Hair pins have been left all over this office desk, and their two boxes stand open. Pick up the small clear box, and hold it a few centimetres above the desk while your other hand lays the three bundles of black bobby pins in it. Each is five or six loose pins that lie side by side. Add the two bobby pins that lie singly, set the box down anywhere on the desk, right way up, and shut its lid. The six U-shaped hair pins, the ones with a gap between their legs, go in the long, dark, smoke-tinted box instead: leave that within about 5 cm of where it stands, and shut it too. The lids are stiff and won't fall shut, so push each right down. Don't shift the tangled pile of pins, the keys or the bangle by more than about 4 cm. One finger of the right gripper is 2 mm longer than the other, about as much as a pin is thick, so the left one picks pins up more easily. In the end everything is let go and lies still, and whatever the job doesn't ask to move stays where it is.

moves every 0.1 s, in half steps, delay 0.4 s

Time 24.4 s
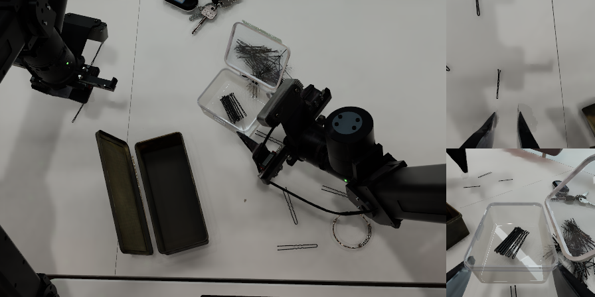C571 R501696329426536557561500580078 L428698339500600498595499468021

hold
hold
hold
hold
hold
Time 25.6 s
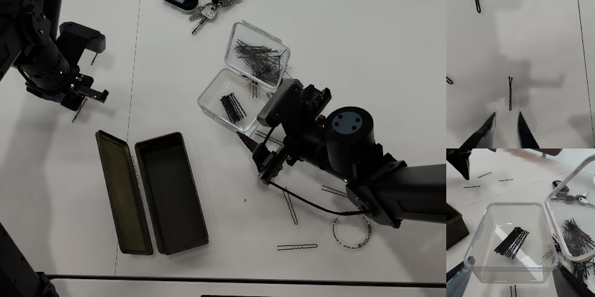C571 R501696329426536557561500580078 L425705339499600498591500459021

L500516502
L500516502
L500512500500500500479
L500510500500500500479
L493510504503498503491
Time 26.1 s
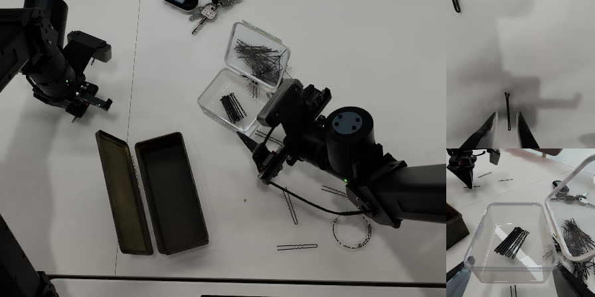C571 R501696329426536557561500580078 L425711340499600499590500456021

L489510505
L489510505
L489510505
L489510505
L489510505
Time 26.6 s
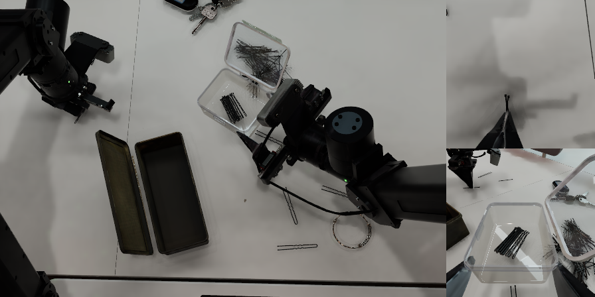C571 R501696329426536557561500580078 L427711339502600498589497455001

L489494505
L489478505
L490446502
L498416500
L500438498
L501476494
L500498492
hold
